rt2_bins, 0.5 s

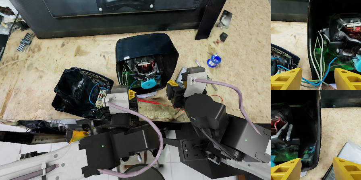R 236 -191 182, 89 11 -45, 10 -99 -3, 40. L 211 1 176, 93 -6 -36, -2 -100 9, 40. Camera 75 -26 611, 32 -4 -95, -8 -100 1

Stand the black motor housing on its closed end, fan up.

0 167 131 114 134 85 129 174 164 130 114 134 81 138 173
